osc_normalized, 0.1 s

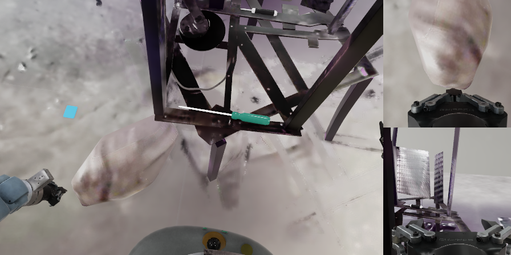R 421 -327 742, 94 26 -23, 27 -96 1, 104. L 222 516 193, 19 -13 -97, -70 -72 -4, 0. Camera 120 59 1384, 32 5 -95, 16 -99 0

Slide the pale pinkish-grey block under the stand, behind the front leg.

[0.000, 0.000, 0.000, 0.000, 0.000, 0.000, -1.00, -0.001, 0.010, 0.001, -0.004, -0.009, -0.010, 1.00]
